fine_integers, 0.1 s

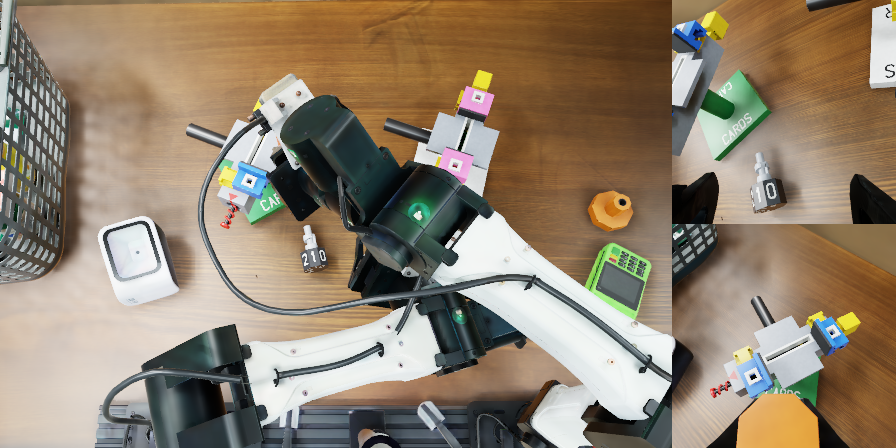R 314 94 303, 59 49 -64, 64 -77 0, 20. L 234 -26 169, 80 24 -56, -7 -87 -48, 66. Camera 30 32 906, 30 1 -95, 0 -100 -1
31414,9386,30276,-24581,-8930,-11469,1977,23387,-2553,16925,-24219,3947,-11770,6637

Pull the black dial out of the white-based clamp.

31414,9386,30276,-24581,-8930,-11470,0,24615,-7028,17784,-23278,5586,-11488,6564
